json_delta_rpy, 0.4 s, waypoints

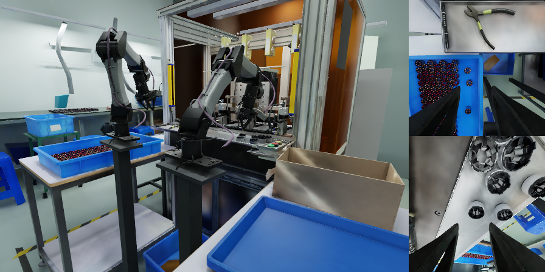R 442 -128 203, -9 14 -99, -84 -54 0, 48. L 242 374 273, 33 2 -94, 5 -100 0, 48. Camera -444 -705 376, 71 67 -21, 69 -73 0

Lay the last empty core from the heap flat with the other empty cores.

{"right": {"position": {"x": -7.1, "y": -1.2, "z": 24.0}, "rotation": {"roll": -0.4, "pitch": 0.6, "yaw": 0.3}, "grip": 0.54}, "left": {"position": {"x": 0.3, "y": -0.3, "z": 0.2}, "rotation": {"roll": -0.1, "pitch": 0.1, "yaw": 0.0}}}
